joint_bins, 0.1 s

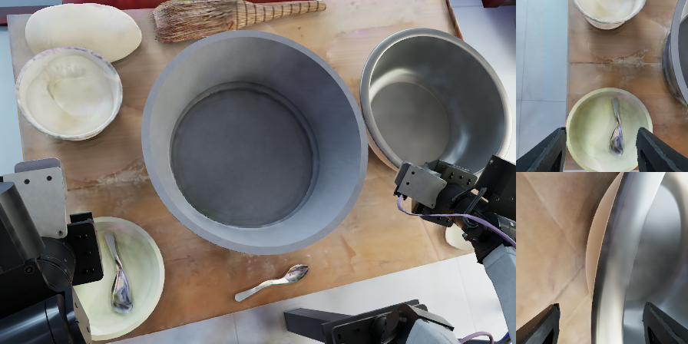R joints -30 68 36 -25 -9 -91, 263 -352 103, 54 -14 -83, 73 -40 55, 54. L joints 14 69 81 -75 7 11, 262 271 283, 47 -1 -88, 0 -100 1, 46. Camera 177 180 854, 19 -27 -94, -20 -95 23

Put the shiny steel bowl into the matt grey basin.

128 131 127 131 128 128 150 128 128 128 128 128 128 135
